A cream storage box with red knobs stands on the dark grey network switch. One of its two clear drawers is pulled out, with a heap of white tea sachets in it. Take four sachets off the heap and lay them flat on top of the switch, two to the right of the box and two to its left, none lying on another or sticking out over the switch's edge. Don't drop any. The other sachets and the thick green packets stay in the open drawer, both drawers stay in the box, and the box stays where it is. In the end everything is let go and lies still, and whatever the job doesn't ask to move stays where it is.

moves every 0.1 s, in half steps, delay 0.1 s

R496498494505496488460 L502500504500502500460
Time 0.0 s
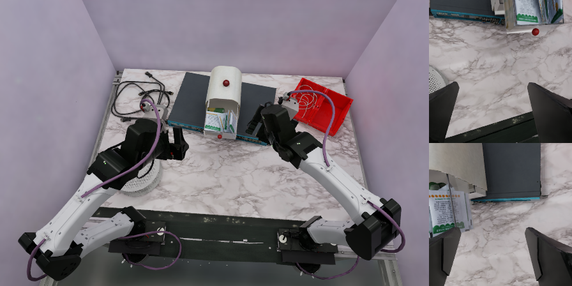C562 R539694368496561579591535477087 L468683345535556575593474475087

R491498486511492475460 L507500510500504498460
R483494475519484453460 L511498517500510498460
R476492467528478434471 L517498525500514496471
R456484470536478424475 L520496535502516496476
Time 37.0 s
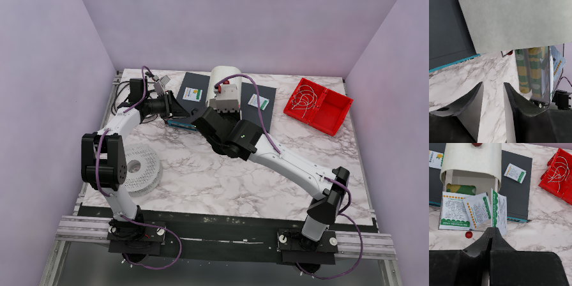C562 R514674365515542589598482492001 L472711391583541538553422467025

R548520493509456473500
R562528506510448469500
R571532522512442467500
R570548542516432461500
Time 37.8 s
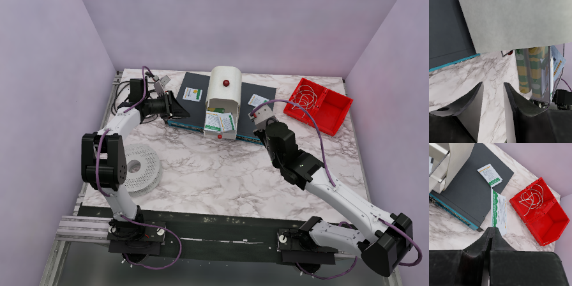C562 R546689368489535593583451528001 L473711391583542537554422468025

R462624600527392448500 L549388453488466537500
R454622599529392452500 L557378451487458545500
R453616593531394454500 L557394451481450549500
R452592573532406464500 L553444453473446550500
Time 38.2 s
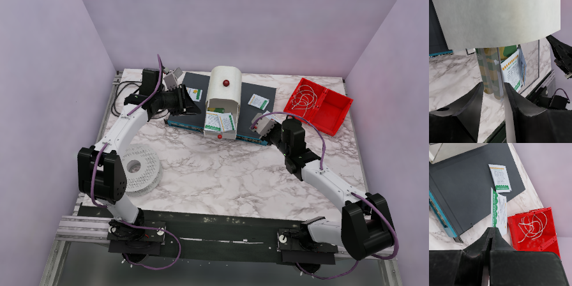C562 R550711383465540584553434553001 L486693385573554543567431473025

R451574557532416472500 L550484457467444550500
R446560535527436484500 L535524478470450542500
R445554523524452493500 L524550499474456536500
R451540515520468499500 L503566516482466527500
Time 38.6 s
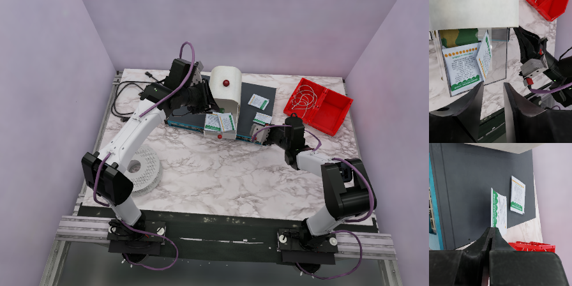C562 R548728391446542573524425562001 L501683377555569547581443489025

R460532508516478501500 L491558527489472519500
R472520502510482503500 L487534527497480510500
R474516493506484504500 L489514521500486506500
R475520487500484504500 L489506517502490504500
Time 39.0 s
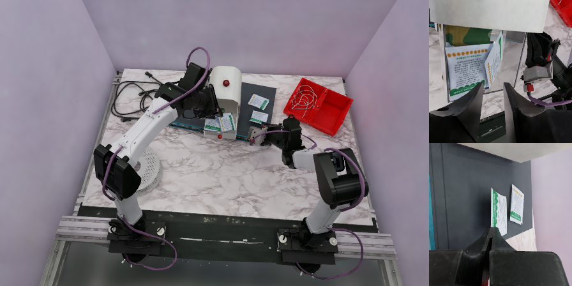C562 R546730394443538573520420557001 L502691378544577546586450501025

R477524485498486502500 L491504515502492502500
R477528483496486502500 L491504515502492502500
R479530483496486502500 L493504512502492502500
R481528483494488502500 L495504510502494502500
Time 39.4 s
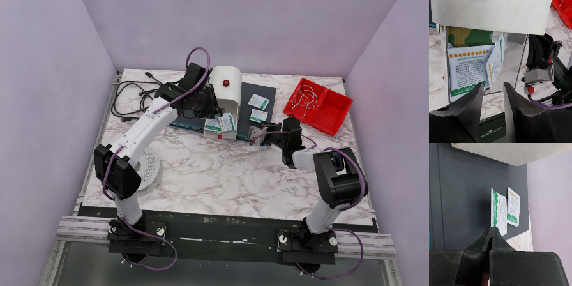C562 R545729394441536573520419556001 L502691378543577547587450502025

R485520487496490502500 L497504510
R490506493 L498504508
R494498498 L500502506
L500500504
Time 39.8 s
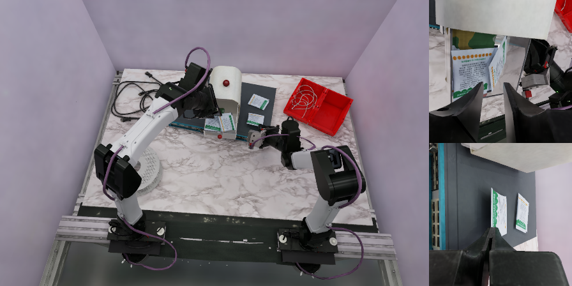C562 R543732392438536569518421558001 L501691379542577548587451503025

hold
R504502500
R504504500
R504504500
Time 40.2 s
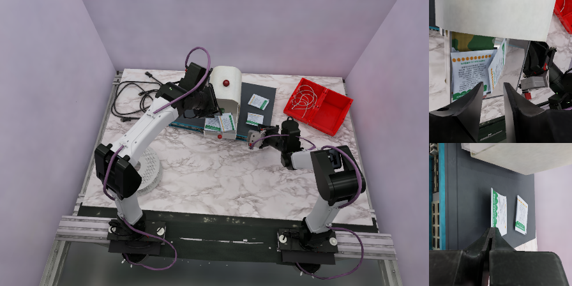C562 R543732392437536569518420558001 L502691380542577549587451503025

R504502502
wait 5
R502502502500502498525
R502502502500502498525
R502502502500502498521
hold
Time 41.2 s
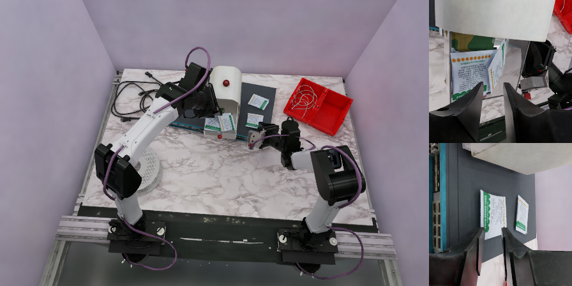C562 R543732392437536569518420558025 L502691380542577549587451503025

R511502489
R523502477
R532496466
R536482462
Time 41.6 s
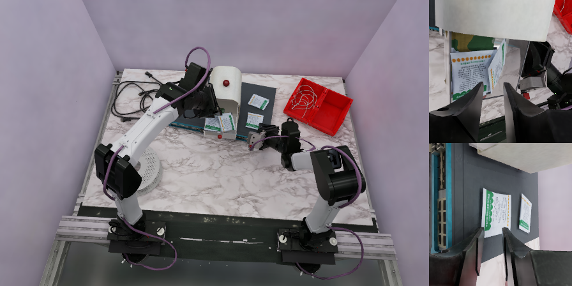C562 R544735390438538568517421559025 L502691380542577549587451503025

R534438468 L502508506
R526410468504498504500 L509516514
R518394471504496504500 L513524517
R516394467500494504500 L515530521
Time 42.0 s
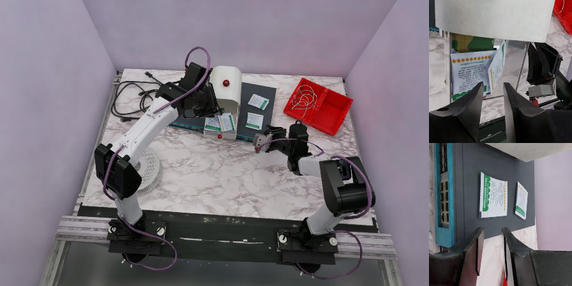C562 R549727386440537571518420557025 L502691380542576549587451503025

R513424473496494502500 L515534521
R509442479494494502500 L515534519
R501466486494494500500 L513524513
R499482490496496502500 L509518510
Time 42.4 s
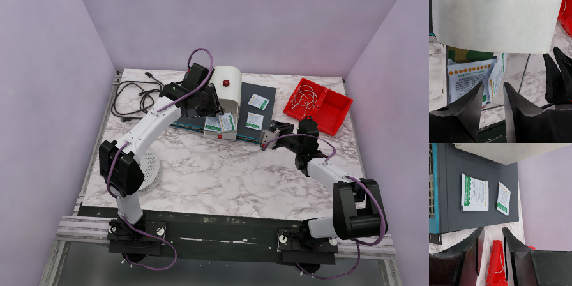C562 R552716383439536570518420557025 L503695383542577549587451503025

R498482494 L506512506
R498476498 L506510504
R498474500 L506512504
R498474500504496502500 L504512502
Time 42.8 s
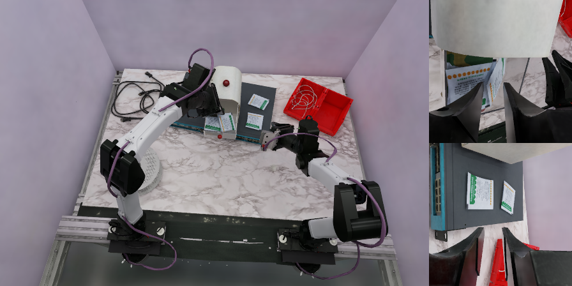C562 R552717382439539569517421559025 L504695383542576549587450503025

R498474502504496502500 L504512502
R498478502 L504508500
R498486502 L502504500
hold
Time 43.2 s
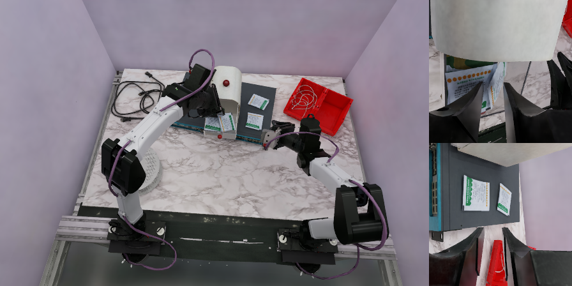C562 R552714382437537569518421558025 L504697384542577549587451503025

hold
hold
hold
L502500500500500500475
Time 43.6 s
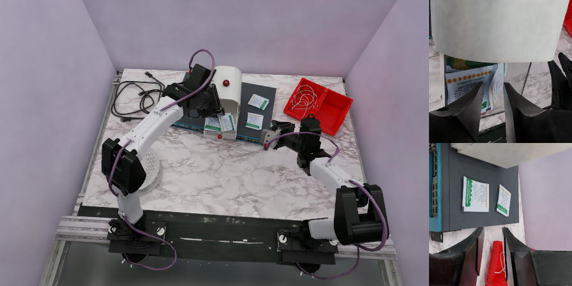C562 R551714382437537568517421558025 L504697384542577549587451503025

L502502502500500500475
L502502502500500500484
L504500500
hold
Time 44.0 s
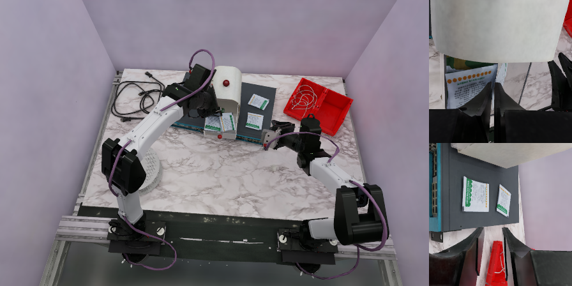C562 R551714382437537568517421558025 L504697384542577549587451503004

hold
L498480500
L492462498
L481436489
L473410480
L462398470
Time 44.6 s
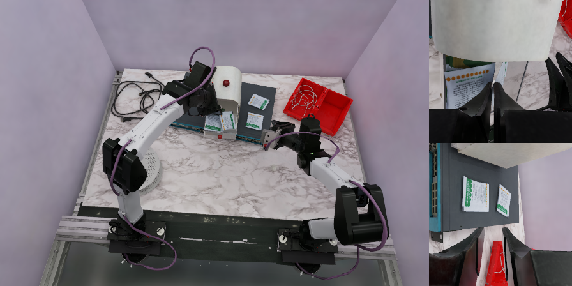C562 R551714382437537568517421558025 L504693384541577549587451503004

L454398461
L454420459
L458436458
L466456466
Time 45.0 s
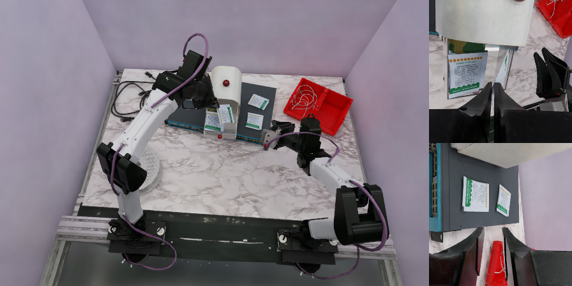C562 R551714382437537568517421558025 L501682382541576550587451504004

L474462471
L479466479
L481466483
L483464487506502498497
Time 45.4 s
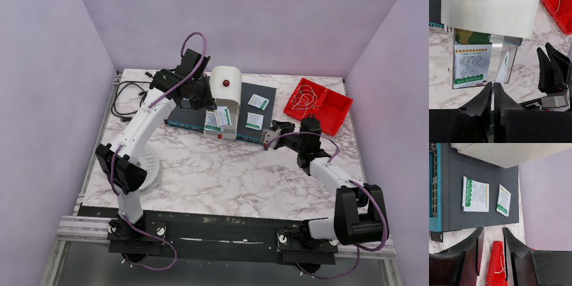C562 R551714382437537568517421558025 L499681380540579547588452506004

L485462487506502496497
L487464489506502496497
L491470490506502498497
L496482494
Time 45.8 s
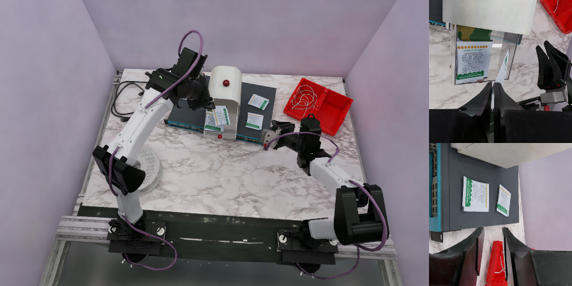C562 R551714382437537568517421558025 L497678379541578548587451505004

hold
L502510502
L502512502
L502512504
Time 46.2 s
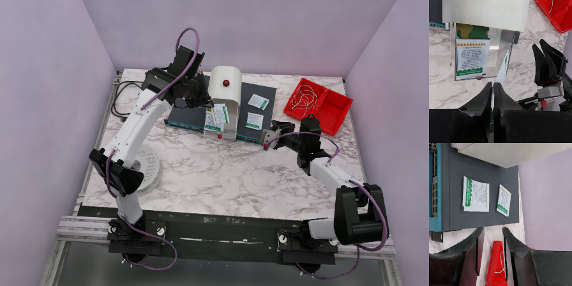C562 R551714382437537568517421559025 L497675378541576550587451503004

L504510504
L504510504
L504510504
L502510504
L502510504
L502510504
L502508502
L502504502
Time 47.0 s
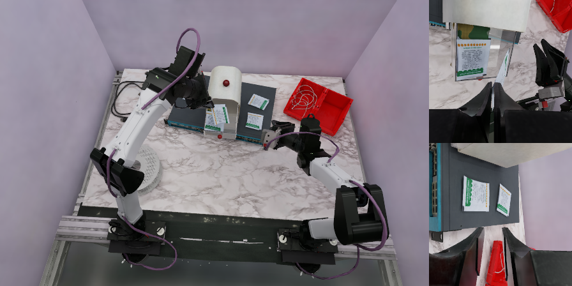C562 R552714382437537568517421559025 L497676378541577549587451504004

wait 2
L474496499
L448492499
L410486497
L379472493502502500497
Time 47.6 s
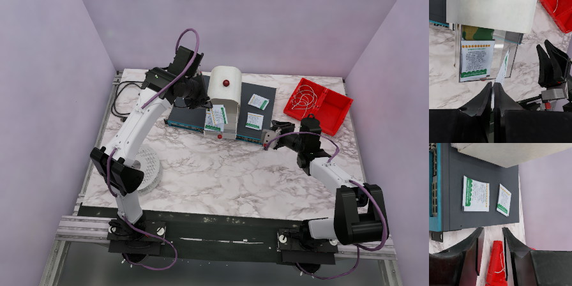C562 R552714382437537568517421559025 L494678379540578548588452505004

L355468494504496492497
L346476499503492486497
L369522523501472474497
L401558556502456464497
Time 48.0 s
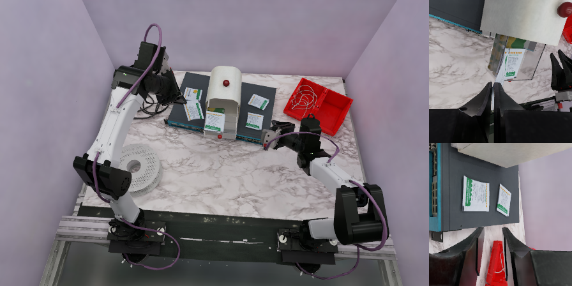C562 R552714382437537568517421559025 L470676382537578551586450514004

L448588575504446456497
L477590589507438452497
L496584598515432449497
L504576600519426449497
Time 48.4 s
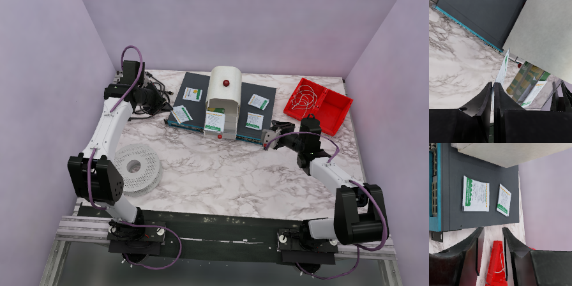C562 R552714382437537568517421559025 L459698389534577554571442540003

L502578604521420449497
L500580608521416449497
L502578604519422455498
L503580594516430459498
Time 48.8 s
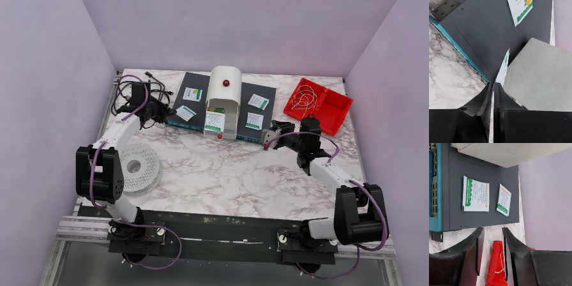C562 R552714382437537568517421559025 L458717399526571565540430559003

L514562569516452471498
L519546551519468479498
L516526535517480487498
L511516525516488491498
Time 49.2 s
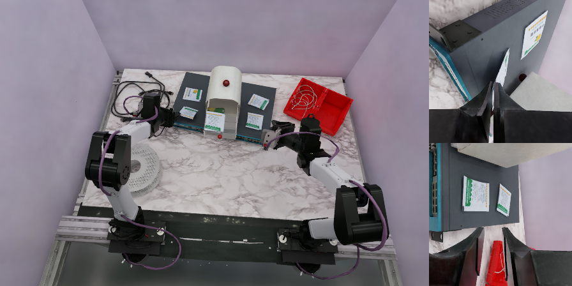C562 R552714382437537568517421559025 L460732407519567572517426565003

L505510514510492495498
L500508506506494498498
L500506500
L502504500
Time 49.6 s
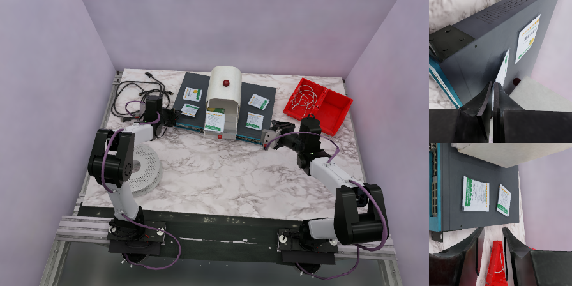C562 R552714382437537568517421559025 L461733410519562576513422561003

L502504498
L502504498
L502504498
L502504498
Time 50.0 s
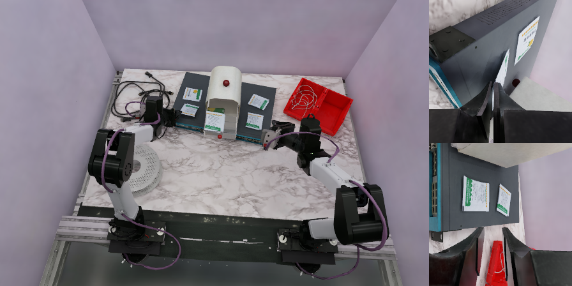C562 R552714382437537569517421558025 L461733410518562576512422561003

L502504498
L502504498
hold
hold
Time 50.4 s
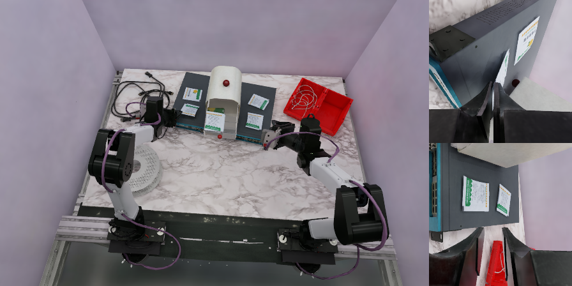C562 R552714382437537569517421558025 L461733410517562577512421561003

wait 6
L500502498498500500523
L500502498498500500523
L500502498498500500520
hold
L495496486
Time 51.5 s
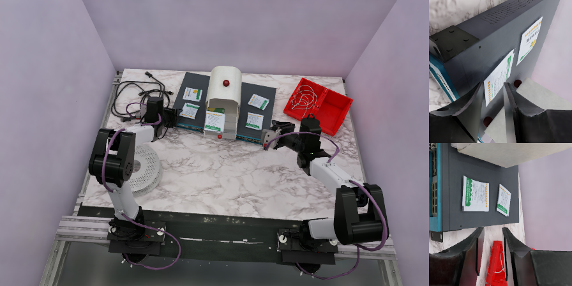C562 R552714382437537569517421558025 L461734409517563576512422561025

L492496472
L490490459
L487474455
L488442457
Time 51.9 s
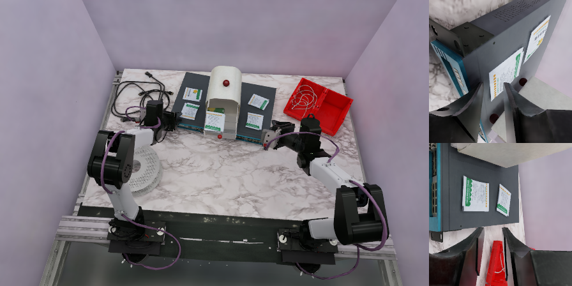C562 R552714382437537569517421558025 L461736405517564575512423563025

L488410463
L490386469
L490378471506502500500
L493402478
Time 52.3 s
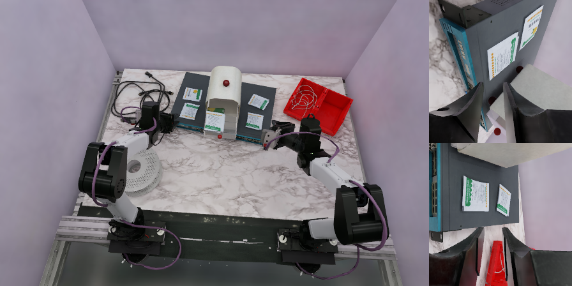C562 R552714382437537569517421558025 L459727398517564575512423563025

L493422486
L496446496
L498460500
L498462506506502500500
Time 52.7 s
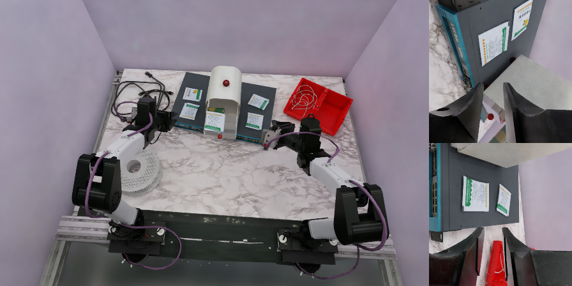C562 R552714382437537569517421558025 L459720395517565574512424564025

L499456510510502499500
L499454512512502499500
L501452514514502499500
L499454514512502499500
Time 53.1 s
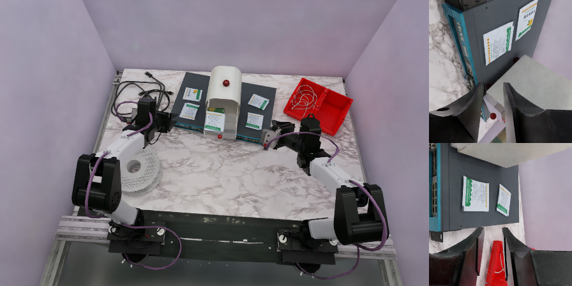C562 R552714382437537569517421558025 L459720395517566573512425565025

L499466510510502499500
L498484506
hold
L496508500
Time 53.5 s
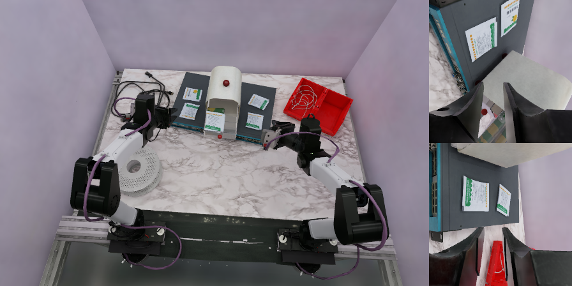C562 R552714382437537569517421558025 L459714396518562576513422561025

L496508500
L496506500
L498506500
L500506500
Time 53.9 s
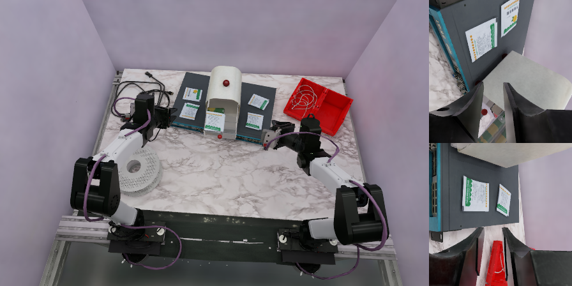C562 R552714382437537569517421558025 L459714396518562576513422561025

L500506500
L500506500
L500506498
L500506500
L500506500
L500506500
L500506500
L500506500
L500506500
L500506498
L500504498
hold
L500504498
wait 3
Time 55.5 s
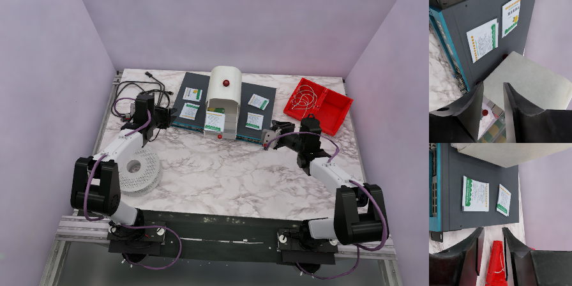C562 R552714382437537569517421558025 L459715396518562576513422561025

hold
hold
hold
hold
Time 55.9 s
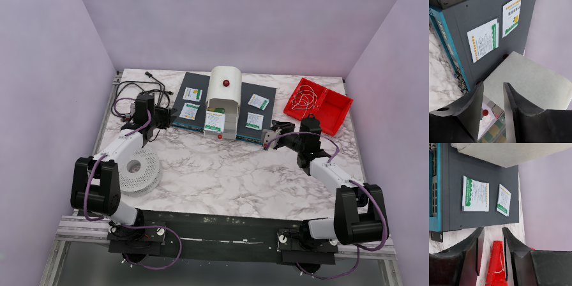C562 R552714382437537569517421558025 L459715396518562576513422561025

hold
hold
hold
hold
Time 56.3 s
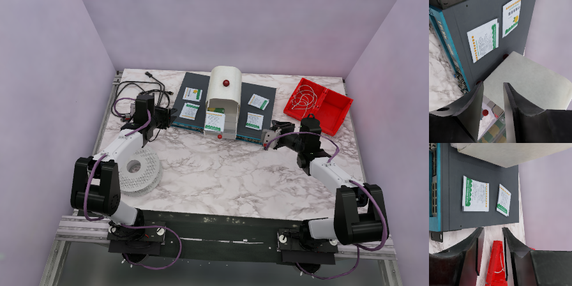C562 R552714382437537569517421558025 L459715396518562576513422561025

done
